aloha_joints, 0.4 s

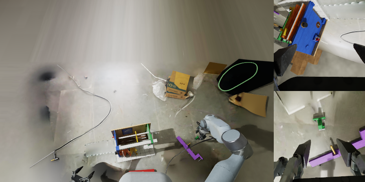R joints 15 49 -111 54 -153 -9 38, 475 -433 92, -2 4 -100, -98 -20 1, 51. L joints 134 -33 -41 -97 118 21 -29, 218 358 211, 72 -49 -50, 34 87 -36, 100. Camera 41 14 1564, 50 2 -87, 1 -100 -2
[2.331, -0.582, -0.708, -1.695, 2.053, 0.374, -0.509, 0.99, 0.265, 0.861, -1.934, 0.938, -2.665, -0.152, 0.659, 0.50]

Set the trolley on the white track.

[2.331, -0.583, -0.709, -1.695, 2.054, 0.374, -0.510, 1.00, 0.280, 0.895, -2.028, 0.915, -2.663, -0.185, 0.606, 0.49]
